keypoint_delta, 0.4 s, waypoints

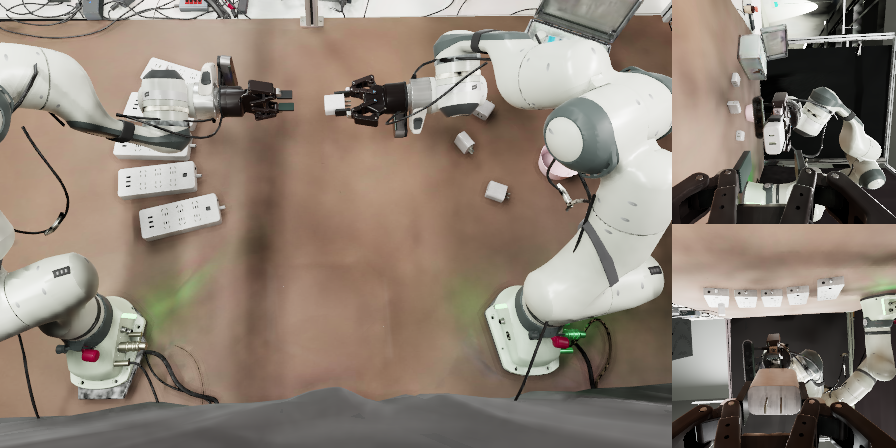R 20 970 666, -99 10 -5, 5 -4 -100, 49. L -104 966 670, 100 2 4, 2 -100 -3, 48. Camera 1210, 1 94 34, 100 -1 0

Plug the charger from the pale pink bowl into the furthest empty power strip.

R482503503501486461497490541 L518501501500503500502494498
